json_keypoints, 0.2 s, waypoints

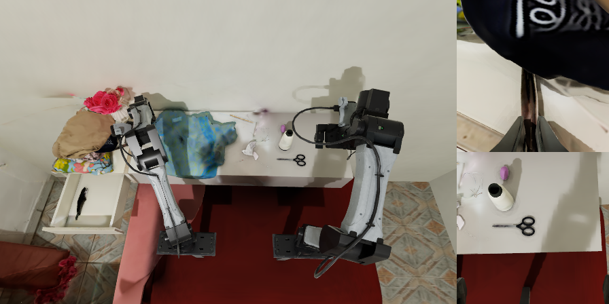R 276 -254 419, 46 2 -89, -1 -100 -2, 98. L 407 513 127, -26 67 -69, 90 43 7, 11. Camera -106 47 1062, 46 2 -89, 3 -100 -1
{"right": {"points": [220.8, -255.6, 525.6, 276.8, -194.7, 420.5, 275.9, -312.7, 418.0]}, "left": {"points": [438.4, 432.3, 210.5, 420.9, 519.5, 128.5, 393.2, 506.4, 126.3]}}

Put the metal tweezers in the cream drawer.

{"right": {"points": [220.8, -255.6, 525.8, 276.9, -194.6, 420.8, 276.0, -312.8, 418.3]}, "left": {"points": [434.7, 416.0, 213.3, 413.6, 501.0, 130.4, 391.8, 490.7, 128.8]}}
